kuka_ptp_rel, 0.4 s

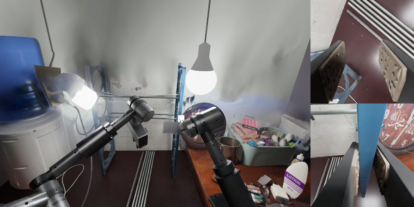R joints 146 -115 -89 -95 -26 89 27, 683 -107 316, 86 -5 -50, -7 -100 -2, 14. L joints 16 110 -76 -61 -8 103 12, 714 99 212, 42 5 -91, -78 -50 -38, 35. Torso joints 229. Base. Camera 68 0 673, 94 1 -35, 1 -100 1

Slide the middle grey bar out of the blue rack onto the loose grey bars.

R: GRIP(9.9)
L: PTP_REL {A1 7.97, A2 -7.29, A3 11.81, A4 -19.77, A5 4.66, A6 -9.23, A7 15.93}
L: GRIP(35.3)
SET_base({forward 0.1, left -0.1, turn_left -0.05})
